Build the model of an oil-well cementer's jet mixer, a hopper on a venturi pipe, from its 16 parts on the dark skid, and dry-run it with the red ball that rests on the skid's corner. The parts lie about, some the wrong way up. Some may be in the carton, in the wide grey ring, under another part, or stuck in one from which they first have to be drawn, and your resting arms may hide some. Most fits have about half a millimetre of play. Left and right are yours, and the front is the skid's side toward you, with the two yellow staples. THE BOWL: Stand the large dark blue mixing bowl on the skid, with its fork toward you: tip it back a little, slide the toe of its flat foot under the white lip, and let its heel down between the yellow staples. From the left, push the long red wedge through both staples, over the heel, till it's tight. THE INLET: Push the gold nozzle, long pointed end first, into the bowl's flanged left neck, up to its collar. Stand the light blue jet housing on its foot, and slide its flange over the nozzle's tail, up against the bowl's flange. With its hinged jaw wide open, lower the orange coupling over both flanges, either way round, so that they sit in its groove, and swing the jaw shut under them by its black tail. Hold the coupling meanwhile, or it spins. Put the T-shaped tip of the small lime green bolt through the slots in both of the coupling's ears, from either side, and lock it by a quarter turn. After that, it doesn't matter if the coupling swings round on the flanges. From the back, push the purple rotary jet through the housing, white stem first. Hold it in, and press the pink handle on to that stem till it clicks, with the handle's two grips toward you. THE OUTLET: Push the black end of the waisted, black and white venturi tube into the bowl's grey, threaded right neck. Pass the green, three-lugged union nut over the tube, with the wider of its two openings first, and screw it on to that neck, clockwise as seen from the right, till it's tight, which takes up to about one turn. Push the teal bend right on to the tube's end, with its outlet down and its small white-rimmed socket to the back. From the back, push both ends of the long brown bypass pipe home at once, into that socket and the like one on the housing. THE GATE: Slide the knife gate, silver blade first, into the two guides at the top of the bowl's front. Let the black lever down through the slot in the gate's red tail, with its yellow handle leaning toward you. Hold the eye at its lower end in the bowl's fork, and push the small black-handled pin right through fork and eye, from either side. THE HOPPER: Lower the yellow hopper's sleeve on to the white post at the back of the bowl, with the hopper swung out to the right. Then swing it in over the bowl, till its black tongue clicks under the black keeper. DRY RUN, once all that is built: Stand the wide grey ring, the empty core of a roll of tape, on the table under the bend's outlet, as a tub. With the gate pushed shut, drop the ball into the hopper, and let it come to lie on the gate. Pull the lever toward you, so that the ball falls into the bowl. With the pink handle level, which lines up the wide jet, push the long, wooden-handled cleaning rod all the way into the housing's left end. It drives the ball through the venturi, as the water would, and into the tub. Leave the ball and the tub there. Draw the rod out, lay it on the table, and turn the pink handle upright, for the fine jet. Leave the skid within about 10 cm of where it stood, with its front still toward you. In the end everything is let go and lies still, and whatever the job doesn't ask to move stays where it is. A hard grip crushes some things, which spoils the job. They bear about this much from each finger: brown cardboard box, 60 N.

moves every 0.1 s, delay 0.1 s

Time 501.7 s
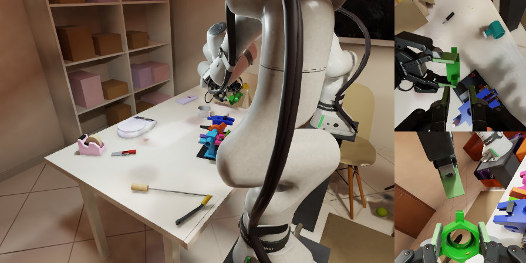C529 R541601525543516411429567478051e613527596 L537593518525581552555533423026e539492381

L503510520
L503509519
L503509519
L503509519
L503507517
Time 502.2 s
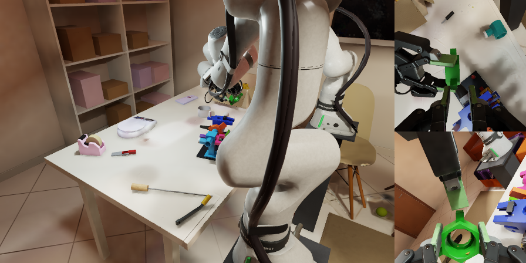C529 R541601525543516411429567478051e613527596 L538596520525581552555533423026e539493385

L502505516
L502504515
L502502514
L502502513
L502502513
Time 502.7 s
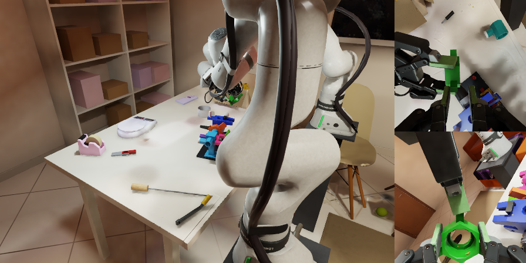C529 R541601525543517411429566478051e613527597 L538597521525581552555533423026e539494386

L502503512
L500503508
L499502505
L499500502
hold
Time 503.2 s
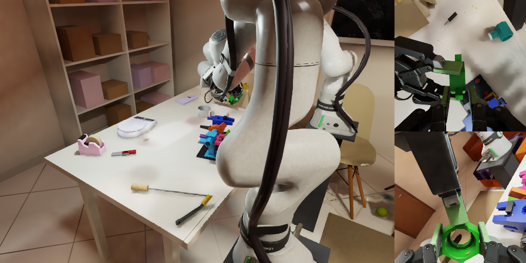C529 R541601525543517411429566478051e613527597 L539598524525581553555534423026e538495389

L499498498
L499498497
L499499497
L499499497
L499499497
L499499497
L499499497
L500499497
L501499497
L501499497
L501500497
L501500497
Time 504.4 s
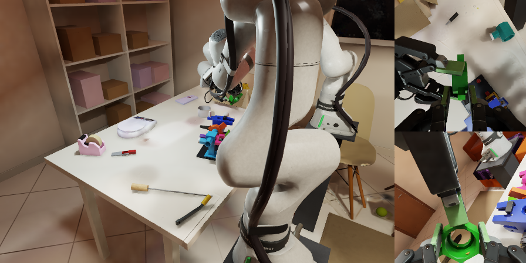C529 R541601525543517411428566478051e613527597 L538597525525581554555534424026e538495389

L501501497
L501501498
hold
hold
hold
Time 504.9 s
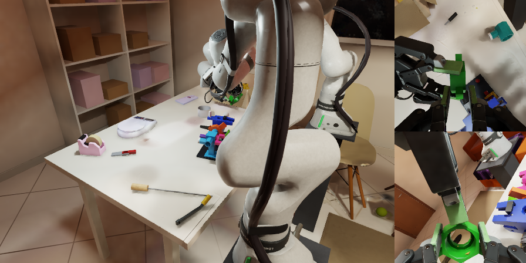C529 R541601525543517411429566478051e613527597 L539598524525581554555534424026e538495389

hold
L500500500500500500473
L500500500500500500473
L500500500500500500476
L500500500500500500486
L500500500500500500488
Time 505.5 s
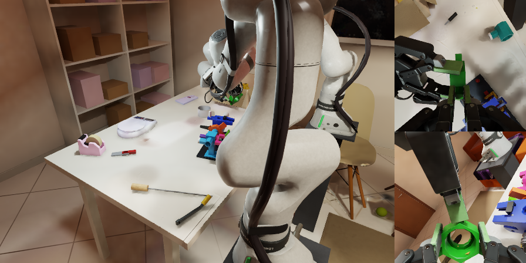C529 R541601525543517411429566478051e613527597 L539598524525581554555534424011e538495389

L500500500500500500488
L500500500500500500488
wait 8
R500501500500500500514
R499500500500500500514
R499500500500500500514
R500501500500500499508
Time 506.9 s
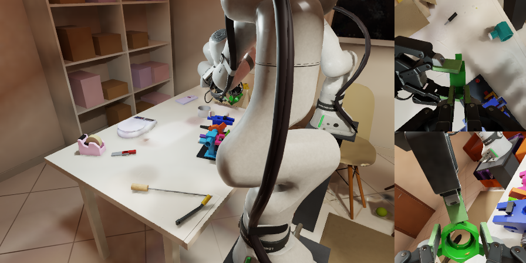C529 R541601525543517411428566478056e613527597 L539598524525581554555534424011e538495389

hold
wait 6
R497499506
R494498512
R491497518
R490496520
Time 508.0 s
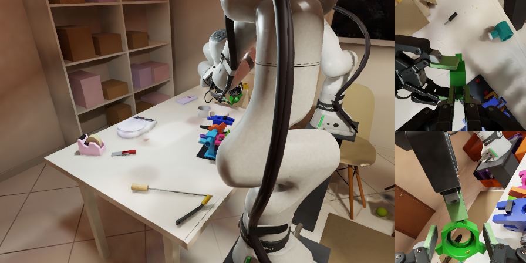C529 R541601526542517411429567479065e613527597 L539598524525581554555534424011e538495389

R490495520
R492495517
R494495514498497500500
R495495512498497500500
R495495512499497499500
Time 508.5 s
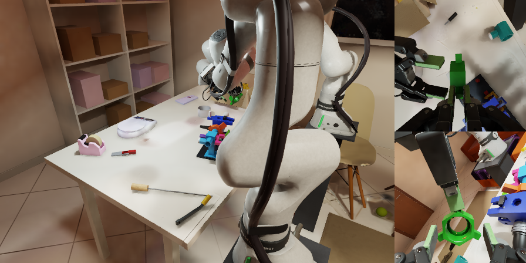C529 R538601531541517411428566480065e612529599 L539598524525581554555534424011e538495389

R495495512
R496496511
R497497508
R499497506
R500497504
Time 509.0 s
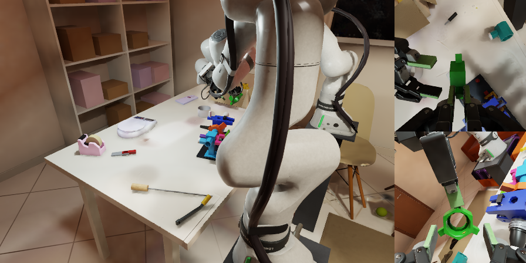C529 R536600534542517411428566479065e612531599 L539598524525581554555534424011e538495389

R500497504
R500497503
R499498503
hold
hold
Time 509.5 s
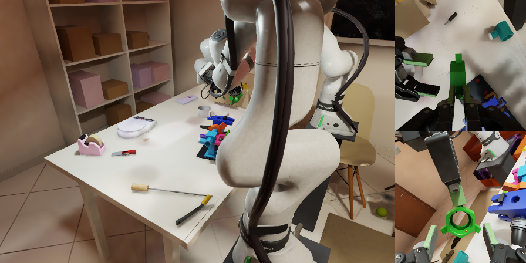C529 R536599535543516411429567478065e611531600 L539598524525581554555534424011e538495389

R499501498
hold
hold
hold
hold
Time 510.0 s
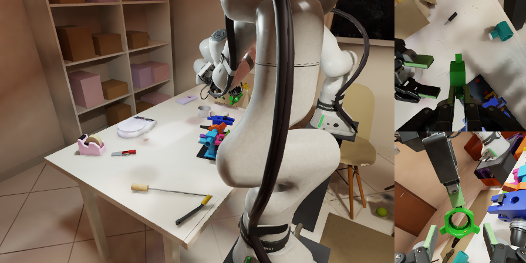C529 R536600535544516412429567477065e611532599 L539598524525581554555534424011e538495389

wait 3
R501501504504504494506
R502503508508507488506
R502504511512510483505
R503504512514512481500
R503503511515513481500 L510498503499492501490
R503503509515514480500 L521495505498484501490
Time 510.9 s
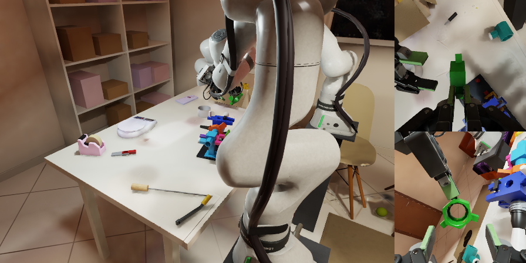C529 R536602539542519411441580489071e611531599 L539598524524581554555534424011e539495389

R503503508515515480500 L527494507497478502490
R502502504511512486500 L523495505498481501490
R503503504511512486500 L519496504498481501490
R502502501508509490500 L511497503499483501490
R502503503509511487500 L512496504498482501490
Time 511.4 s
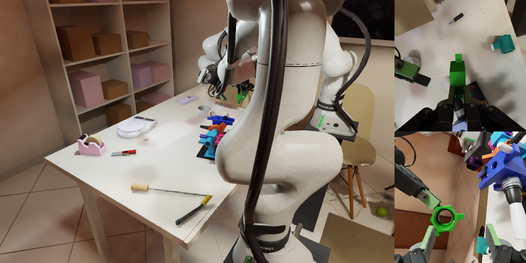C529 R536603543537524410459591508071e614526598 L548596526513583554568532434011e541495389

R501502501507510491500 L511497503499484501490
R501503503509512488500 L516496505499482500490
R501502500507510491500 L513496505500485500490
R502503502509511488500 L518494508499481500490
R502504504510513485500 L522494511498477501490
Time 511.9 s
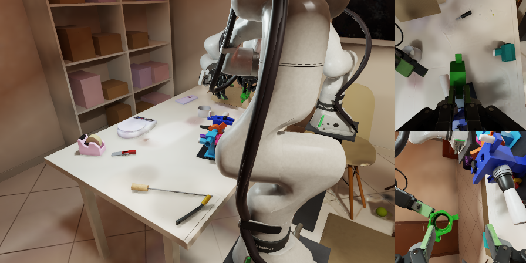C529 R537604546533527410472594517071e615524597 L553595527503584554578532446011e543495389

R502506506512516482500 L526493517498473502490
R502506507513517480500 L528494523500472502490
R502506508513518479500 L526497531502471503490
R502506508512518479500 L523501537503471503490
R503506507512519479500 L516504543505471504490
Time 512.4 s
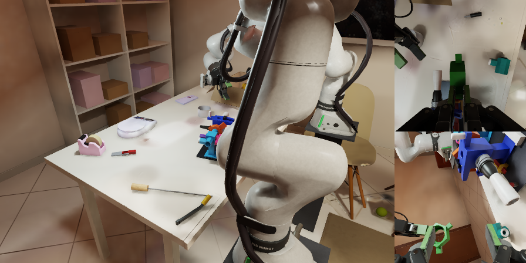C529 R537606550527532409499594533071e618520596 L565592529486586549591531473011e549496391

R503507507511519479500 L511504546506471505490
R504507507511519479500 L501505549508471506490
R504507508510519479500 L495504550510471506490
R503507508510520479500 L489510546513473507490
R503507508509520479500 L485515541516474507490
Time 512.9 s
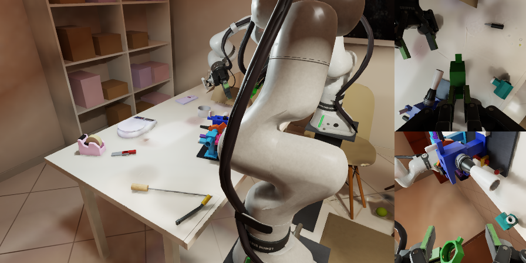C529 R537609555519537409531586541071e621516594 L567593539467583545594533508011e557503401

R503508508509521479500 L484523533518475507490
R504508508508521479500 L484527527519476507490
R504508508508521478500 L484530522520478508490
R504508509507521478500 L484530520521478508490
R504507509506522478500 L485529519522479508490
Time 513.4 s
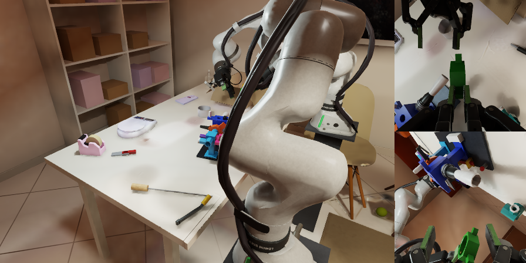C529 R538611560510541409560570539071e623513593 L561602546449573545585534541011e566512409

R504507509506522479500 L485529519522479508490
R504508509505522479500 L485528519522479508490
R505508509505522479500 L485528520523480508490
R505508509504522478500 L486528521523480509490
R505508509504522478500 L486528521523481509490
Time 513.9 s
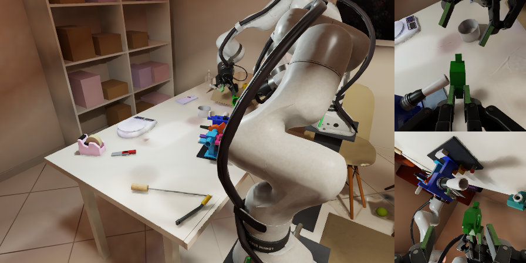C529 R538613565502544410582551527071e626511592 L554614547434561543569527567011e575521414

R504508509503523479500 L487528521523481509490
R504508509503523480500 L488527521523482509490
R504506505502518485500 L493520519518487507490
R505505504502516486500 L496518518516488506490
R504505503502515487500 L497516516515489505490
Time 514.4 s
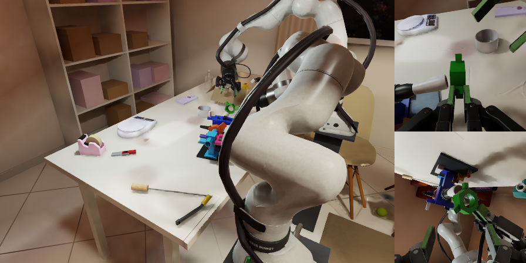C529 R538615569493546412596527507071e628509591 L547626549419546536547514587011e582539421

R504506503502514488500 L497514515514489504490
R504505503502513490500 L497514514513491504490
R504505503502513491500 L497512511510494503490
R504505502502512491500 L497510507508496503490
R504505502502512491500 L497507504507497502490
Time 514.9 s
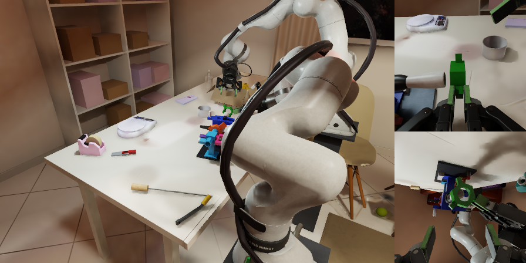C529 R538616572489548413599515496071e629508590 L545630550413539531536506593011e584549424

R504505502502512491500 L498505501506497502490
R504505502501512491500 L498504500506497501490
R504504501501510493500 L499503500506498501490
R504504500501508495500 L500502501505498501490
R504503499502507497500 L500502501504499502490
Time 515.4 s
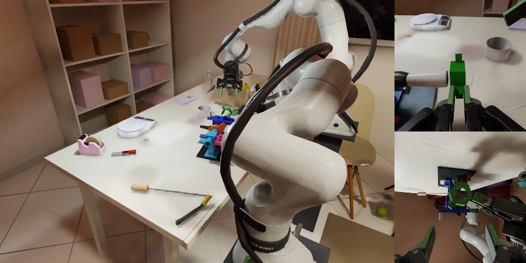C529 R539617573486549414599506488071e630507589 L544632549412538530533503594011e584551425

R503503498502506498500 L501502501504499502490
R503502498502505498500 L501502502504500502490
R503502498502505498500 L502502502503500502490
R504502498502504498500 L502501502503500502490
R503501499 L502501502503500501490
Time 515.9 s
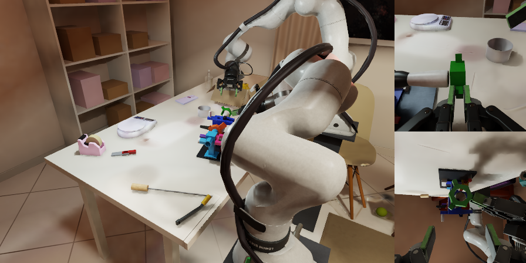C529 R539618573484550415599504484071e630506589 L543632549412537529532502595011e584551425

R502500499 L502501502
L501500503
L501500503
L500499503
hold
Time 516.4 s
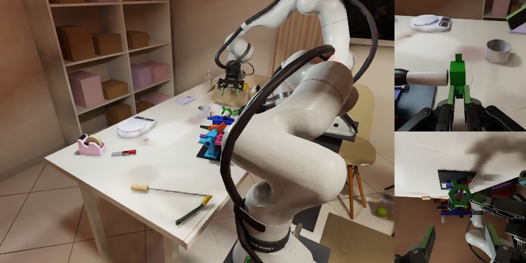C529 R540617573483551416598503482071e632505587 L544632549411535530532500595011e585552425

hold
hold
hold
hold
hold
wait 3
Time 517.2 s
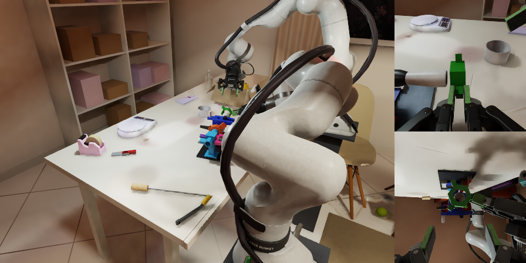C529 R540617573483551416598503482071e632505587 L544632550411535530532500595011e585552425

hold
hold
hold
hold
hold
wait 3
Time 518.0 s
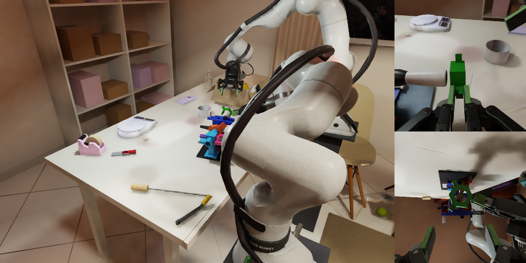C529 R539618573483551416598503482071e631505588 L544632550412535530532500595011e585552425

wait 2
L501499497500501501490
L501498494502501502490
L501498493
L500498492
L499498490
L497497489
L496496488
L495495487503501501490
